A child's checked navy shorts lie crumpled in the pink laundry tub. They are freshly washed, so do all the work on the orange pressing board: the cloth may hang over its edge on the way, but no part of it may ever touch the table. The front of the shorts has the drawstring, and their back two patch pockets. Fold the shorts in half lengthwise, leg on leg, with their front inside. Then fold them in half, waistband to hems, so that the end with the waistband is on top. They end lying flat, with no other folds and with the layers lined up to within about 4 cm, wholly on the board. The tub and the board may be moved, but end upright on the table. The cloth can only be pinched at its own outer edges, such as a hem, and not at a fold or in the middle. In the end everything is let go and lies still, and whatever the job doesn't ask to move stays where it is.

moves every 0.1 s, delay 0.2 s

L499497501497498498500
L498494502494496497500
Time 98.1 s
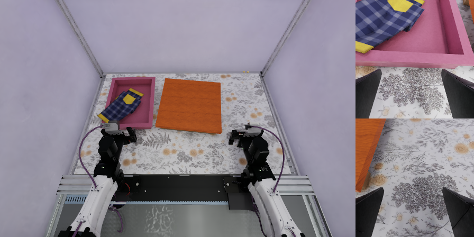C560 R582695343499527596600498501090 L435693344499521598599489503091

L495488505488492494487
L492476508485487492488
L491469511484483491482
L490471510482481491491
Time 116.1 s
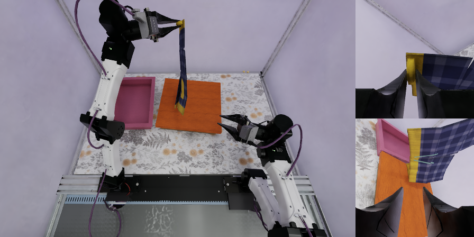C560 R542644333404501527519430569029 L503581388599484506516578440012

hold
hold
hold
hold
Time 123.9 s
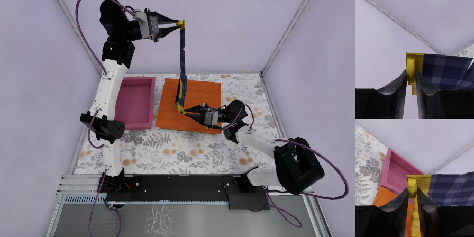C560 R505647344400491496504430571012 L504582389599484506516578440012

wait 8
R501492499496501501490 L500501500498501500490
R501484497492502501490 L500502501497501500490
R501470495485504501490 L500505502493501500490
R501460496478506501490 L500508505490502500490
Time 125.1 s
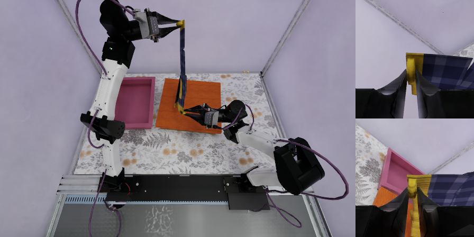C560 R505646343401491496504431572012 L504582388599484506516578439012

R500467500480506500490 L500509506491501500490
R501469503476507500490 L500512508487502500490
R500475504471507498490 L499514509484502499490
R499484506473506498490 L499512508486502499490
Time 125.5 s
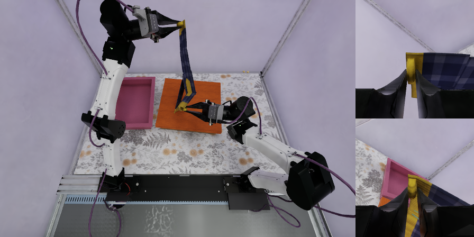C560 R506632340401487499507439579012 L504583388599485506515573433012

R501474503473507499490 L498514510484501499490
R502471501472507500490 L496517512482502499490
R501478502476507500490 L496518513484501500490
R501471501475507501490 L496521516482501500490
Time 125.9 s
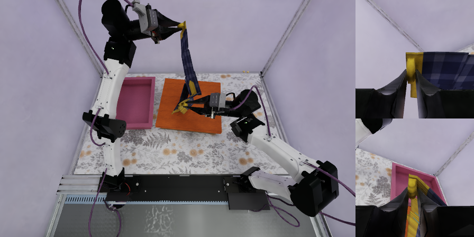C560 R506624339401489506510458590012 L505584388599484505514564424012

R501470500473507501490 L496523517480501500490
R501476503476506500490 L497519515483501500490
R501470501476507501490 L496519514482501499490
R502470501473507501490 L496518513482501499490
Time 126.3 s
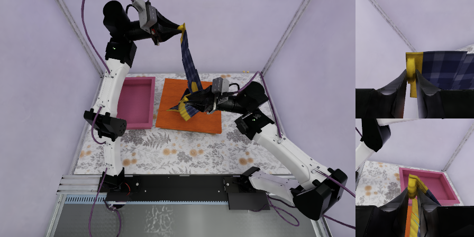C560 R506613337401488512514476596012 L504588390599485506513551415012

R501477501477507501490 L496513510486501499490
R501471503476507502490 L496513510486501499490
R500473506473508502490 L496515512486501499490
R499479508477507501490 L496514512489501500490
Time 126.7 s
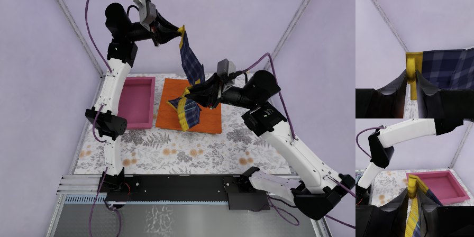C560 R507603335402488518519493598012 L504591390599484506512539409012

R498474514476509502490 L496512511491500500490
R498475519474510502490 L496511510492500500490
R497482520478509502490 L496506507495500500490
R497483527477511503490 L495503505497499500525
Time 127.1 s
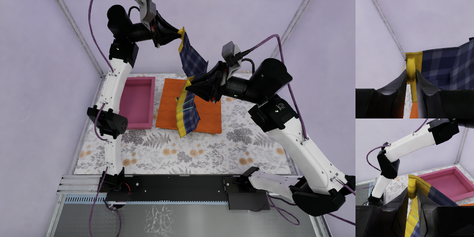C560 R507592335404490525524513596012 L504594392599485506511530405012

R497486533476512504490 L495503505499499500525
R496484545473514505490 L485503502497496501525
R496485553473516507490 L474502500496492501505
R498494552474516507490 L462500494493488502507
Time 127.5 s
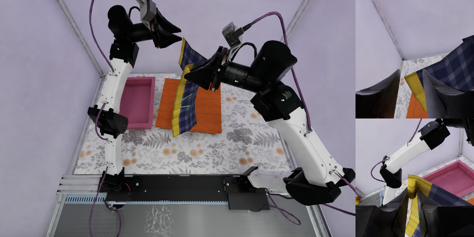C560 R505585341407492535530533589012 L504594392599485506510528405036

R501499550477516507490 L453488484496485502505
R502499545480515507490 L453478478499484503500
R502496543483514508490 L455480473500483503505
R502494543484514509490 L458492473497483504505
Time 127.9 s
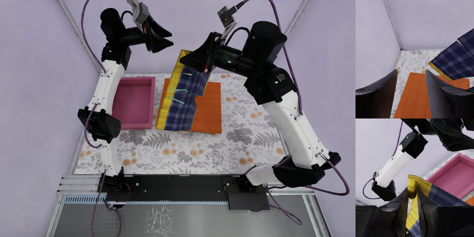C560 R503584353412497547538554575012 L492596391598489518520518404042

R503494543485514509490 L461506476492484505500
R503495545485514509490 L466512474491485506506
R503495545485514509490 L470514470491486506505
R503495545485514509490 L474519465490487507500
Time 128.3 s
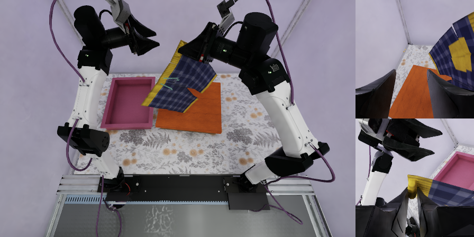C560 R502582362417499556541567562012 L480591381595493532532516407048

R503497534489511507490 L475518461491487507505
R505499524493508505490 L475517460492488508505
R506502515496505502490 L476520460491489508500
R506498511499504502490 L476522461490489508500
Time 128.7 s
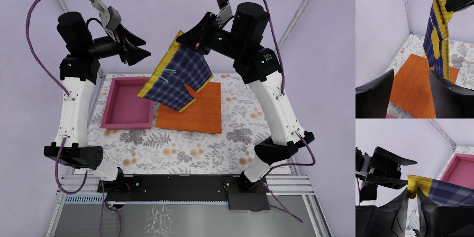C560 R501582371423501563541577549012 L474593368591500542542510410056

R506497510501504502490 L476525461488489509500
R505496510502504502490 L477526461488489509500
R504496510502503501490 L477526460488490509500
R502496507 L477524458488490509500
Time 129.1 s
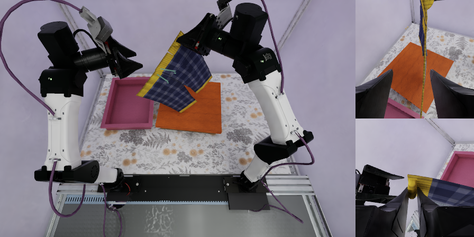C560 R502582372424502565542578546012 L467595356586510551550506414056

R501496505 L478521458489491509500
R499497503 L484516467492493508500
R499496500 L487513471494495507500
R499496499 L488513475494496506500
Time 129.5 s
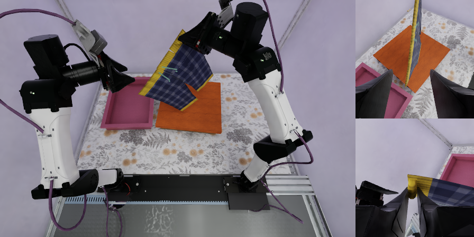C560 R503582374425502566542578546012 L461599344579521557559500419056

R500498499 L488512477495496506500
L490509479496496505500
L493507480497497505500
L494505482498498505500
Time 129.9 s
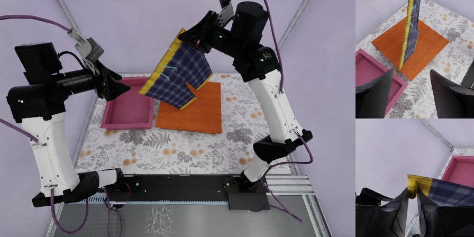C560 R503581374425500566542578547012 L458602339576527560562497422056

L494504485499498504500
L494505487499499504500
L494506488499499504500
L494505489499499504500
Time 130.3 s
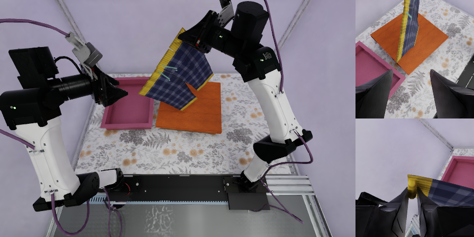C560 R503581374425500566542578547012 L457602334573531561565496424056

L496503491500499503500
L497503494
L498503496
L499502497
